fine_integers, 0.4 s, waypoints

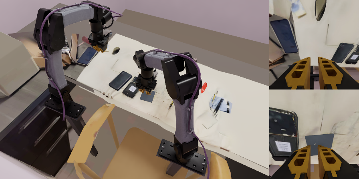R 241 -42 20, -2 -2 -100, 1 -100 2, 13. L 337 270 118, 0 0 -100, -1 -100 0, 14. Camera -275 -204 798, 53 23 -82, 40 -92 0
24123,-4196,1989,31244,152,-292,1321,33698,26973,11760,-31374,97,15,1416

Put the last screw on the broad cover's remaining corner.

24600,-4312,2410,31416,159,-158,1267,33620,26982,11814,-31293,75,43,1335
